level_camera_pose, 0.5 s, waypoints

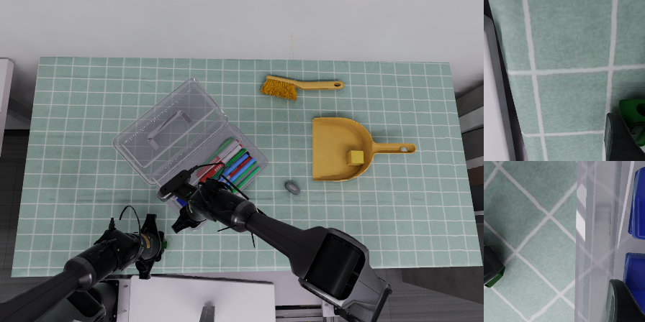R -69 836 44, -20 98 -8, 73 20 66, 27. L -156 850 -35, 17 99 -1, 6 0 100, 18. Camera 868, 6 98 21, 100 -6 0
R483709261480598492573520566027 L461713241517599499506500600018

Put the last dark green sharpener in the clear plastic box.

R494691265482598493571518568026 L465699245515599497516500599000
